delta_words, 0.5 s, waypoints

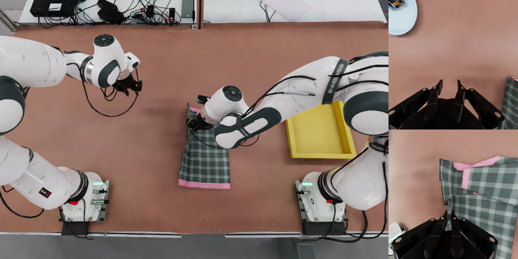R -12 954 363, -40 92 -1, 92 40 -2, 12. L -311 922 543, 0 100 0, 100 0 1, 44. Camera 1038, -1 93 36, 100 1 0

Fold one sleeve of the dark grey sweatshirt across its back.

R right 45 down 19 near 9 tipaway 1 ccw 1 tipleft 24 close 9 L right 0 close 1
